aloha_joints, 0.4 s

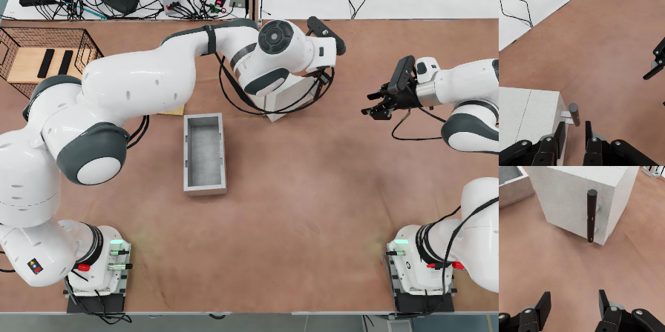R joints -100 63 95 -157 -65 151 -13, 428 -356 206, 28 54 -79, 89 -45 0, 58. L joints -50 35 -9 -83 17 153 -16, 488 -184 292, 37 -46 -81, -78 -62 0, 26. Camera -90 27 1044, 34 0 -94, 0 -100 0
[-0.875, 0.610, -0.152, -1.449, 0.296, 2.667, -0.283, 0.29, -1.737, 1.097, 1.655, -2.745, -1.140, 2.627, -0.231, 0.65]

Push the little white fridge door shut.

[-0.858, 0.557, -0.160, -1.518, 0.294, 2.675, -0.289, 0.30, -1.737, 1.097, 1.655, -2.745, -1.140, 2.627, -0.231, 0.65]
